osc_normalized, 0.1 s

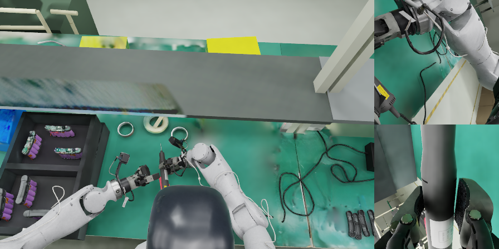R 457 123 144, -6 78 -62, 4 -62 -79, 35. L 375 133 329, 52 -84 -18, -38 -41 83, 121. Camera 42 -7 1376, 47 2 -88, 5 -100 0

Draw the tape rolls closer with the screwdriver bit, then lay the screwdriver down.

[0.000, 0.000, 0.000, 0.000, 0.000, 0.000, 1.00, -0.024, 0.060, -0.082, -0.024, 0.098, 0.105, -1.00]
